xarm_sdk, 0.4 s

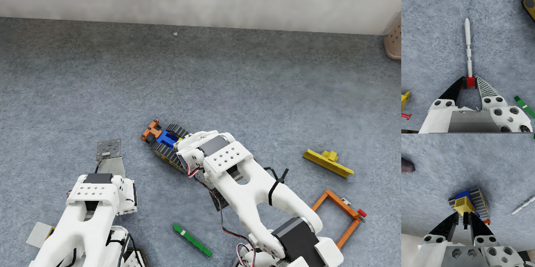R 185 20 60, 35 24 -91, -52 85 2, 8. L 97 111 13, 0 0 -100, 21 -98 0, 11. Camera -2 0 553, 41 -1 -91, 3 -100 3
right.set_servo_cartesian([184.8, 19.7, 59.8, 178.6, 24.7, -149.1])
right.set_gripper_position(62)
left.set_servo_cartesian([96.7, 110.7, 12.8, 179.7, 0.0, 12.4])
left.set_gripper_position(84)

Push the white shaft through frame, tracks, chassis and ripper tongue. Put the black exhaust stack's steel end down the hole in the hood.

right.set_servo_cartesian([185.6, 20.6, 59.6, 178.6, 25.3, -149.0])
right.set_gripper_position(0)
left.set_servo_cartesian([96.5, 110.7, 12.7, 179.7, 0.0, 12.4])
left.set_gripper_position(0)
